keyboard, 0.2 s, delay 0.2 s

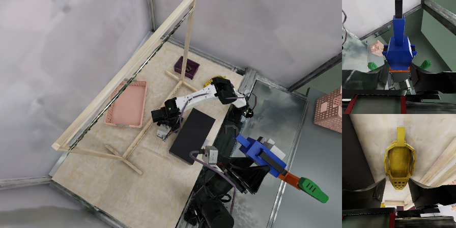R 8 986 277, -3 99 -11, -91 2 40, 71. L 245 514 14, 71 -20 68, 11 -91 -39, 62. Camera 1007, 0 95 31, 100 0 0

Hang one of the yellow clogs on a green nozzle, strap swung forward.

R> x1 L> x40
